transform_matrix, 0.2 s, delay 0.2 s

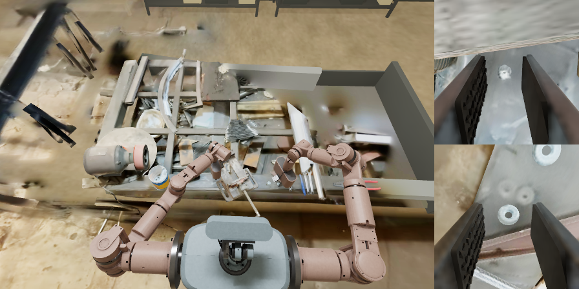R 478 -288 32, 0 0 -100, 91 41 0, 32. L 525 98 12, 0 1 -100, -94 -35 0, 23. Camera -89 38 1318, 54 3 -84, 4 -100 -1
right matrix: -0.410 0.912 0.003 0.478 0.912 0.410 0.000 -0.288 -0.001 0.003 -1.000 0.032; gripper: 0.032
left matrix: 0.354 -0.935 -0.005 0.525 -0.935 -0.354 0.013 0.098 -0.014 0.000 -1.000 0.012; gripper: 0.023

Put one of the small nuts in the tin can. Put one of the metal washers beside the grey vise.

right matrix: -0.571 0.821 -0.002 0.477 0.821 0.571 0.006 -0.286 0.006 0.002 -1.000 0.015
